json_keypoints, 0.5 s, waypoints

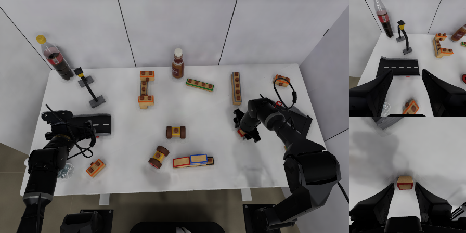R 322 -271 20, 1 -1 -100, -89 -45 0, 51. L 300 330 182, 73 6 -69, 8 -100 -1, 68. Camera 2 13 852, 43 -1 -90, -2 -100 0
{"right": {"points": [321.0, -269.6, 140.0, 353.8, -255.1, 20.1, 290.4, -287.0, 19.9]}, "left": {"points": [212.5, 323.2, 263.8, 302.9, 286.6, 181.3, 296.2, 374.0, 181.8]}}

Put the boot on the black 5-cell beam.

{"right": {"points": [318.7, -269.7, 136.1, 350.5, -256.2, 16.1, 289.3, -287.3, 16.1]}, "left": {"points": [212.3, 323.1, 263.7, 302.7, 286.2, 181.2, 295.9, 374.1, 181.6]}}
